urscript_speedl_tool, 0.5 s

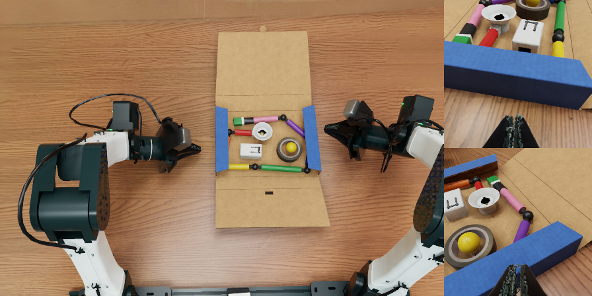R 248 822 361, -82 42 39, 45 5 89, 0. L -72 854 322, 90 42 12, 15 -4 -99, 0. Camera 895, -1 93 36, 100 1 0

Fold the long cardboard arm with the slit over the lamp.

speedl(in_tool([0.056, -0.039, 0.066, 0.11, -0.24, 0.35]), a=5) # right
rq_move(255) # right
speedl(in_tool([-0.013, 0.137, -0.026, -0.09, -0.01, 0.04]), a=5) # left
rq_move(254) # left
